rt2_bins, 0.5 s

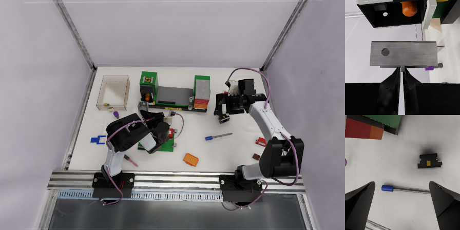R 321 -233 138, 47 33 -82, 25 -94 -24, 89. L 325 177 115, 90 44 -2, -4 5 -100, 5. Camera -173 12 956, 50 1 -87, 2 -100 -1

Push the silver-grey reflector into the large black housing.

0 128 128 128 128 128 128 0 139 127 128 128 127 129 255
